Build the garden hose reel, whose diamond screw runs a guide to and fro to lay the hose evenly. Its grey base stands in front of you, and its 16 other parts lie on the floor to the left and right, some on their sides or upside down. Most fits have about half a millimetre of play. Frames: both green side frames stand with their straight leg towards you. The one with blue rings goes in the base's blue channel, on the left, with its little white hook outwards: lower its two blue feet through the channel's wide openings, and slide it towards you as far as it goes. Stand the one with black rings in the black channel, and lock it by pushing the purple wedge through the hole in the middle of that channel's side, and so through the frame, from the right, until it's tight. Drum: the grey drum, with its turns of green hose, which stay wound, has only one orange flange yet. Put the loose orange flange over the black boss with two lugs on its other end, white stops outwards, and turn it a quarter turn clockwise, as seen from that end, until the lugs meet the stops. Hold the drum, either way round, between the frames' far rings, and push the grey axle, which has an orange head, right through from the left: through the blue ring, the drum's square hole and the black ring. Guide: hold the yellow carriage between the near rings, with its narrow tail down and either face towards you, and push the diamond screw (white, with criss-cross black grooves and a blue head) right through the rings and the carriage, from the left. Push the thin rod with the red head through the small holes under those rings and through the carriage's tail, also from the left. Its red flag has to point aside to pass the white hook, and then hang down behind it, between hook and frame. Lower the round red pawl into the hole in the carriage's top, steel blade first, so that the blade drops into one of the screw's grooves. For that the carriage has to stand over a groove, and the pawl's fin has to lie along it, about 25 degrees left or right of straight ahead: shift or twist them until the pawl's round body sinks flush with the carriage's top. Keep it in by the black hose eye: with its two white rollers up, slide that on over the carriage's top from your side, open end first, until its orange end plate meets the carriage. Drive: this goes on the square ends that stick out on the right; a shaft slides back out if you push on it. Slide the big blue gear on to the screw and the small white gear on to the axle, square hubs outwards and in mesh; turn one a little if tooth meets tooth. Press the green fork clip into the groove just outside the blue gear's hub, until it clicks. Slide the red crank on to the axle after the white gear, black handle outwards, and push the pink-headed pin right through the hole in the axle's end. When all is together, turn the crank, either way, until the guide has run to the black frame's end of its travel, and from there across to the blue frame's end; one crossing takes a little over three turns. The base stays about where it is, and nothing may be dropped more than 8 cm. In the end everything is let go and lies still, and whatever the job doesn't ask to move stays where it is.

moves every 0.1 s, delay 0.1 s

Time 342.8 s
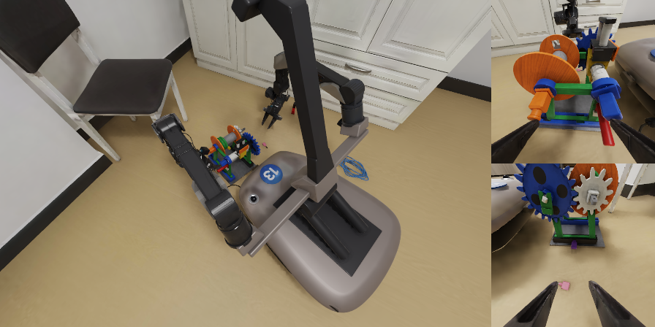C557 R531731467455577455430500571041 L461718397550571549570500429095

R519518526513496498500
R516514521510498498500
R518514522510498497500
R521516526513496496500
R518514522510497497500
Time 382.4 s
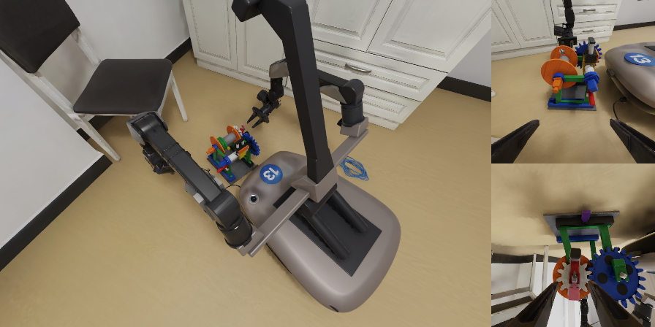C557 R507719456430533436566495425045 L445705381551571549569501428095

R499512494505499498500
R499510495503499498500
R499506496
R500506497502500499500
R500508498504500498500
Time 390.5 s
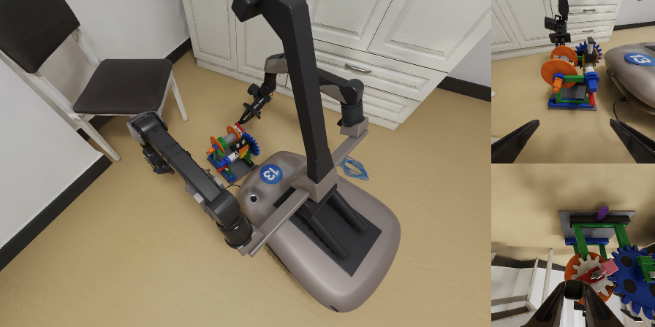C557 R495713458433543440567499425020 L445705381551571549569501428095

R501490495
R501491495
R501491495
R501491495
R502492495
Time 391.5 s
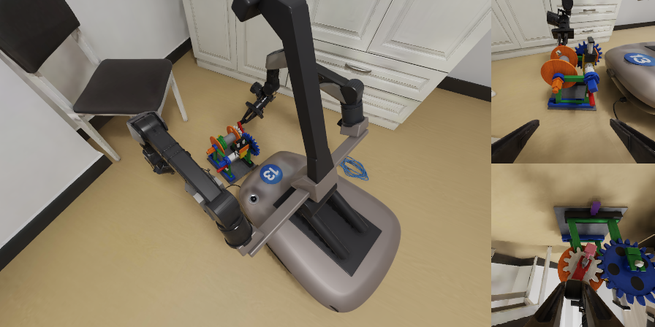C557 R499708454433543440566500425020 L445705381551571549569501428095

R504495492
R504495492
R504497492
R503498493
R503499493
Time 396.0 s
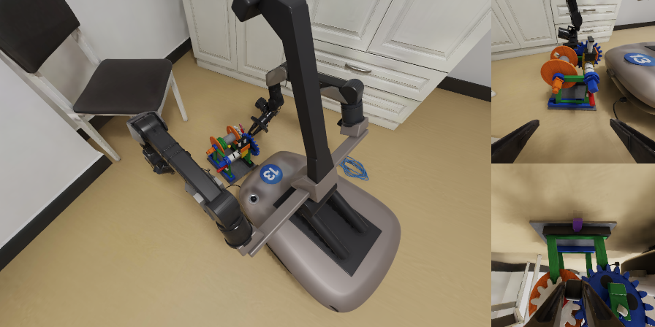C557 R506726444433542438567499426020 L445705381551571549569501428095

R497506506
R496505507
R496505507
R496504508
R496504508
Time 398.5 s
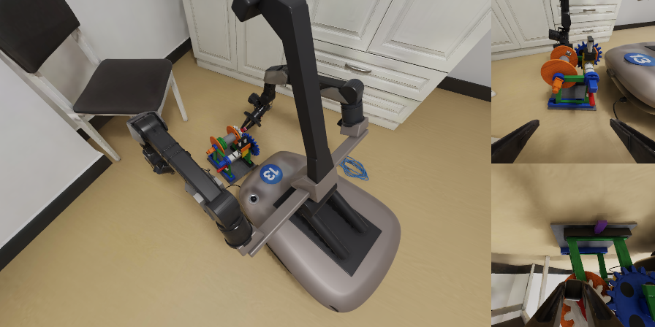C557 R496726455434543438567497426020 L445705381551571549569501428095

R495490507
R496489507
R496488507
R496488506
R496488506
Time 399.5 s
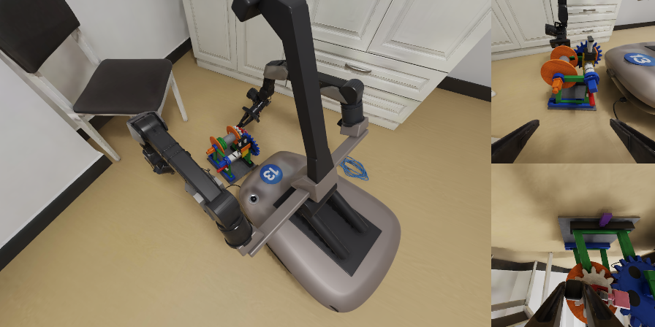C557 R494720458433543439567499426020 L445705381551571549569501428095

R498489500
R498489500
R499489500
R499489500
R498489500
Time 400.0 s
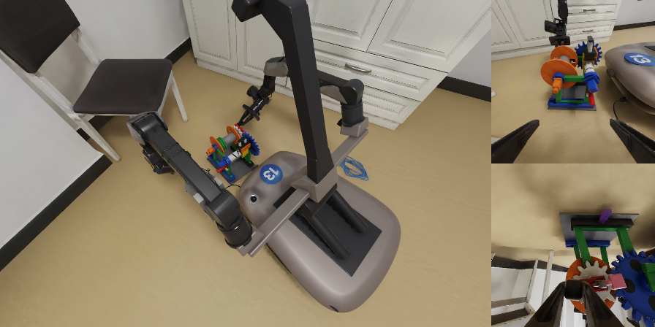C557 R494716458433543439567499426020 L445705381551571549569501428095

R498491500
R500492499
R500491498
R501491497
R501490496
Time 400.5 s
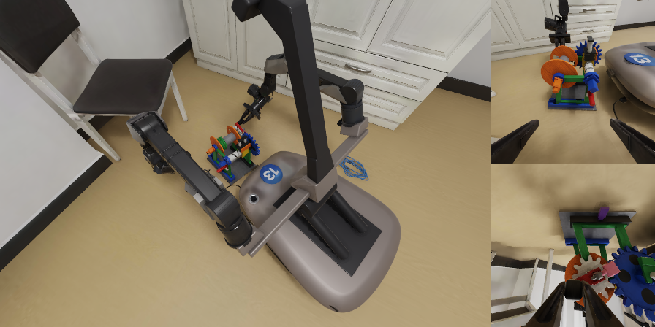C557 R495713458433543440567499425020 L445705381551571549569501428095

R501490496
R501490496
R501491496
R501491496
R502492495
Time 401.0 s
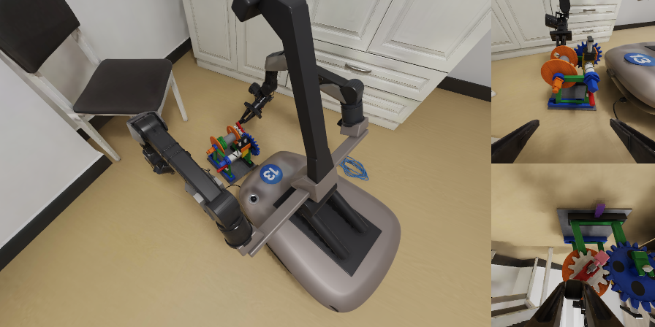C557 R497710456433543440567499425020 L445705381551571549569501428095

R502493494
R503494493
R503494493
R503494493
R503495493
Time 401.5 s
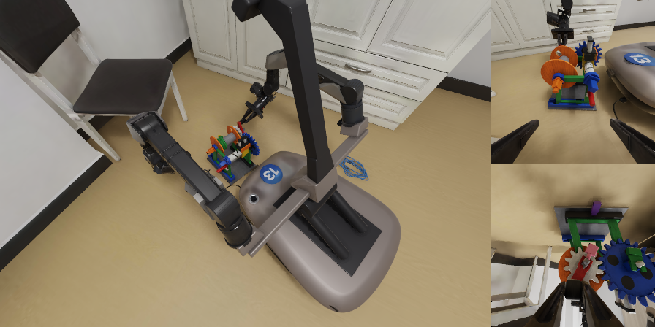C557 R499708454433543440566500425020 L445705381551571549569501428095

R503495493
R503495493
R503496493
R504498493
R504499492
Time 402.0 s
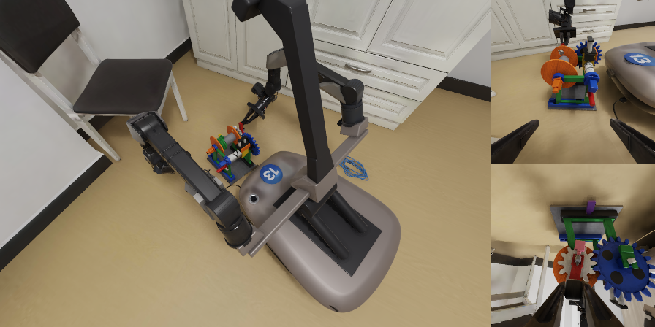C557 R501707452433543440567500425020 L445705381551571549569501428095

R504499492
R504499491
R505500491
R505500492
R504500492
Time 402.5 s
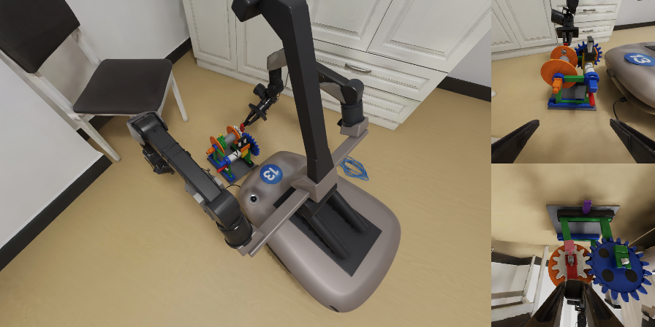C557 R503707449433543440567500425020 L445705381551571549569501428095

R504501493
R503503493
R504504493
R504504492
R505505491
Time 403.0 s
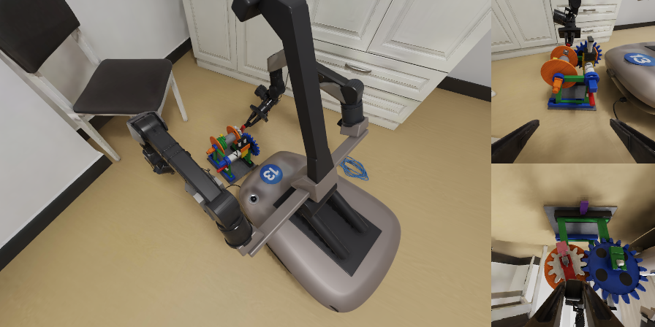C557 R505708447432543440566501425020 L445705381551571549569501428095

R505506491
R505506492
R505507492
R505506493
R504507494
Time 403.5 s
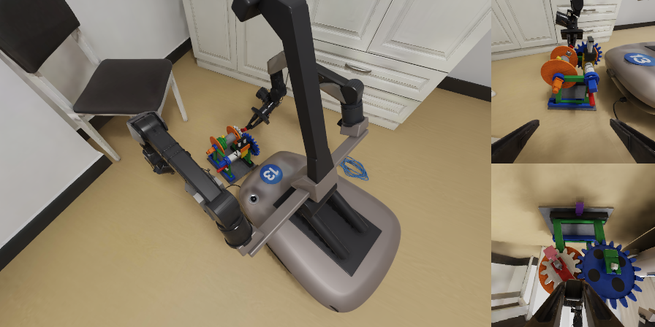C557 R507710445432543440567501425020 L445705381551571549569501428095

R503508495
R503509495
R503509495
R502509495
R502509495
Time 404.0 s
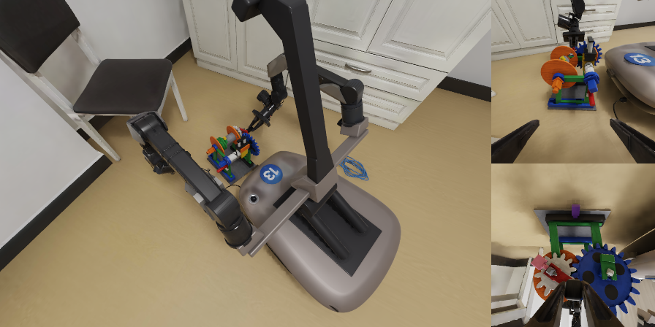C557 R508713443433542440567500426020 L445705381551571549569501428095

R503509495
R503509496
R502509497
R501509499
R501510500
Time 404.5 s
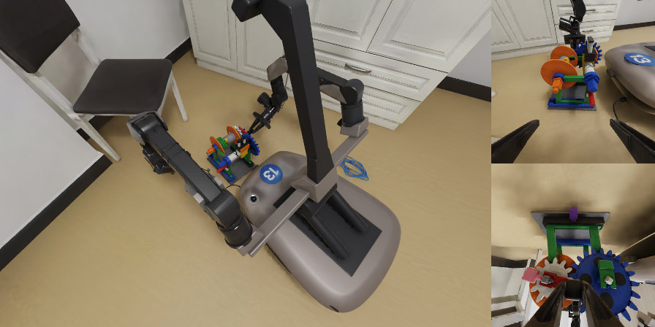C557 R509717442433543439567499426020 L445705381551571549569501428095

R501510501
R501510502
R500510502
R501510502
R501509502
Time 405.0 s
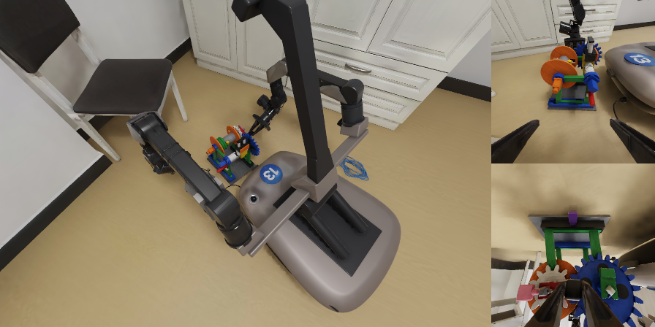C557 R508720442433542439567499426020 L445705381551571549569501428095

R501507501
R500507502
R499507503
R498508503
R498508504
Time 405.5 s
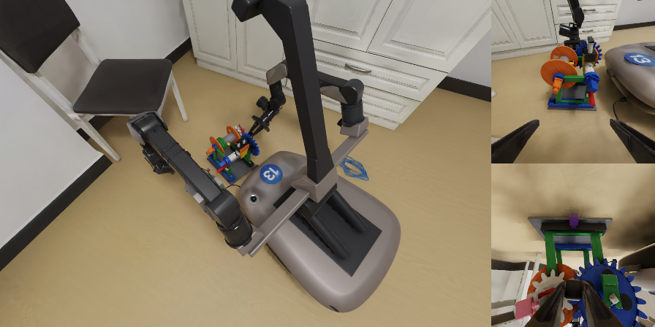C557 R508723442433542439567499426020 L445705381551571549569501428095

R498509504
R498508505
R498508505
R498508505
R497507505
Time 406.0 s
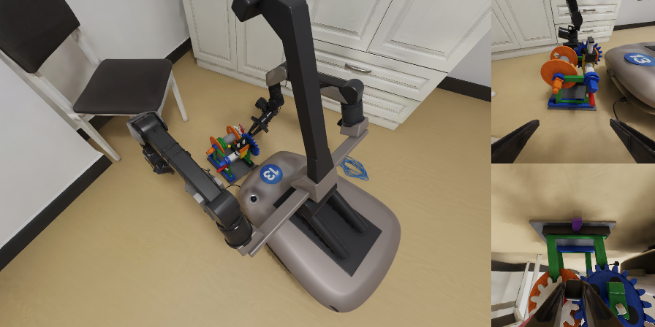C557 R506726444433542438567499426020 L445705381551571549569501428095

R497506506
R497505507
R496505507
R496505508
R496505508
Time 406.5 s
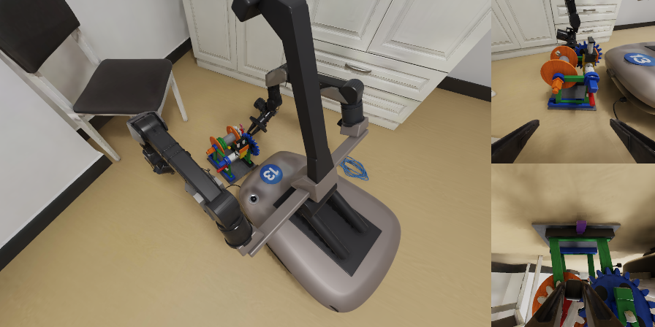C557 R504728446434542438568498426020 L445705381551571549569501428095

R496505508
R496505508
R496503508
R496502508
R496501508
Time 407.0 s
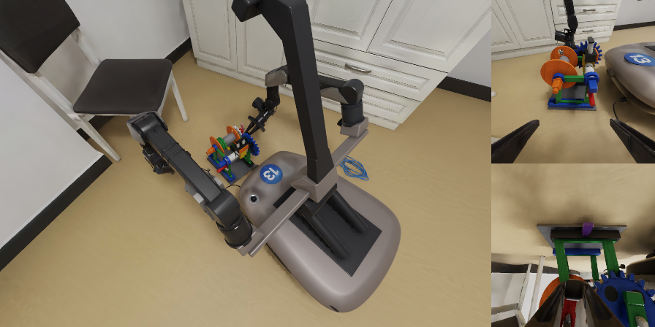C557 R502729448434542438568498426020 L445705381551571549569501428095

R495500509
R495500509
R495500510
R495500510
R495499510
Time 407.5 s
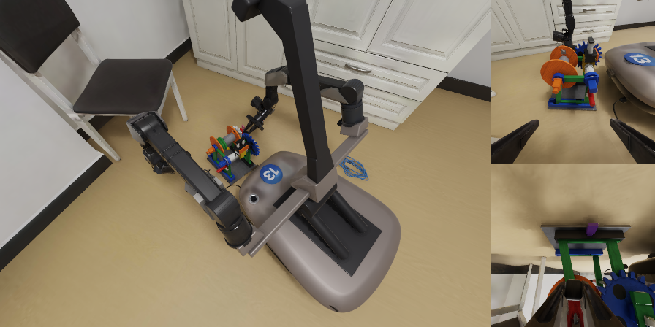C557 R500729451434542438568498426020 L445705381551571549569501428095

R495498509
R495497508
R495496508
R495495509
R495495509
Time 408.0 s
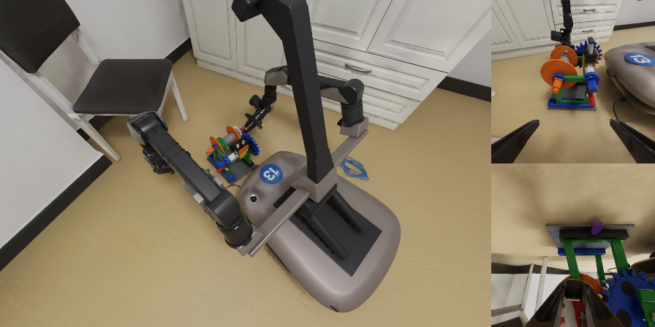C557 R498728453434542438568497426020 L445705381551571549569501428095

R495494509
R494493510
R494492510
R494492510
R495491509
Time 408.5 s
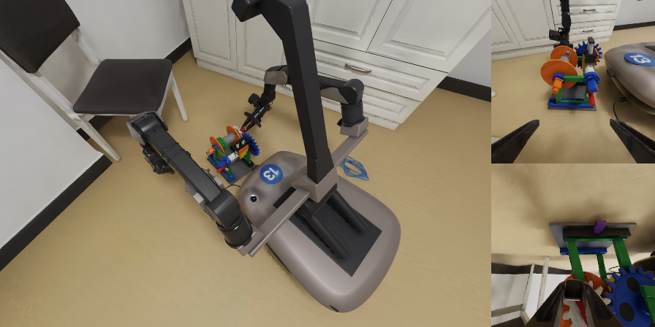C557 R496727455434543438568497426020 L445705381551571549569501428095

R495490508
R495489508
R495488507
R496489506
R495488506
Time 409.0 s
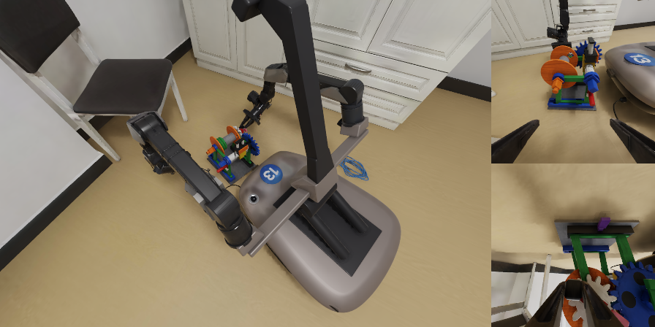C557 R495723457434543439567498426020 L445705381551571549569501428095

R496489506
R496490505
R497489503
R498489502
R498488501
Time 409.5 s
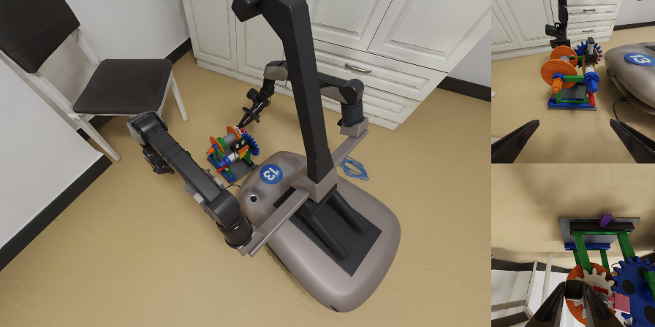C557 R494720458434543439567499426020 L445705381551571549569501428095

R498488501
R498489500
R498489500
R499489500
R499489500
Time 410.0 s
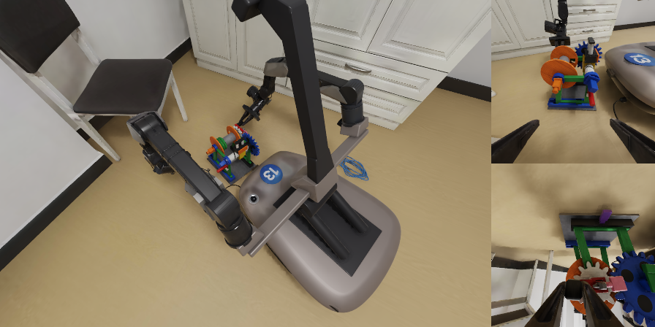C557 R494716458433543439567499426020 L445705381551571549569501428095

R499492500
R498495501
R498497501
R498497501
R498497500
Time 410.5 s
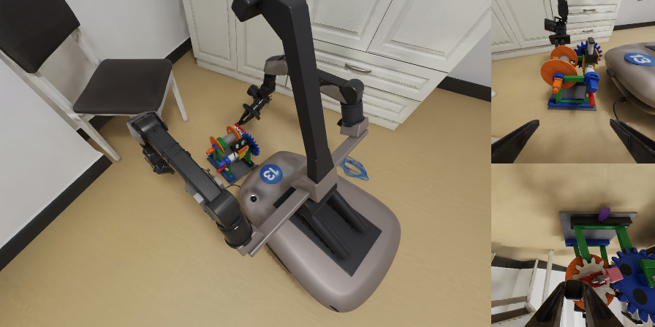C557 R495715458433543439567499426020 L445705381551571549569501428095

R498497500
R498498500
R499498500
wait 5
R500497499
R501494498
R501492498
R501492497
